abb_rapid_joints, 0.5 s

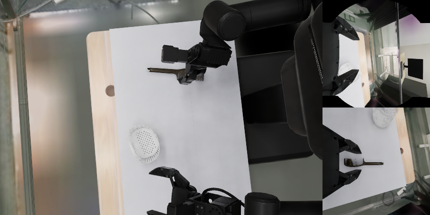R joints 29 -4 5 -126 -52 69 -52, 216 -162 87, 26 -3 -97, -16 -99 -2, 65. L joints 34 14 2 -139 12 46 0, 374 225 236, 81 -12 -58, -15 -99 0, 108. Camera 308 35 1031, 0 -7 -100, -100 9 0
T_ROB_R: MoveAbsJ [28.8,-3.8,4.5,-126.1,-52.5,69.1,-52.4], vmax, fine, tool0;
T_ROB_R: g_MoveTo 65.2;
T_ROB_L: MoveAbsJ [33.5,13.7,2.0,-139.3,11.9,46.4,-0.3], vmax, fine, tool0;
T_ROB_L: g_MoveTo 108.0;

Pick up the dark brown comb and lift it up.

T_ROB_R: MoveAbsJ [26.5,-5.8,5.3,-122.8,-55.8,68.1,-55.0], vmax, fine, tool0;
T_ROB_R: g_MoveTo 56.6;
